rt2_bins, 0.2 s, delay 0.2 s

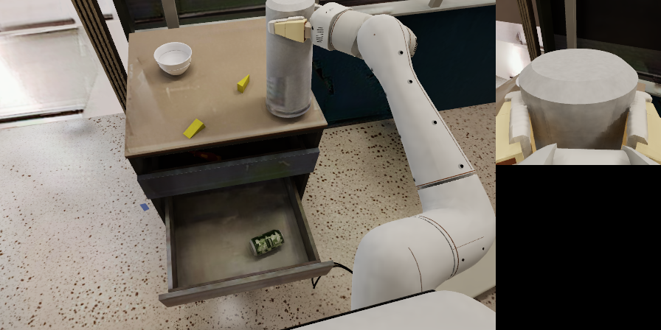R 828 -216 275, 89 40 -20, 41 -91 0, 120. Camera 152 48 669, 56 -13 -82, -23 -97 0

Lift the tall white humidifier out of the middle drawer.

0 122 125 127 128 128 128 136
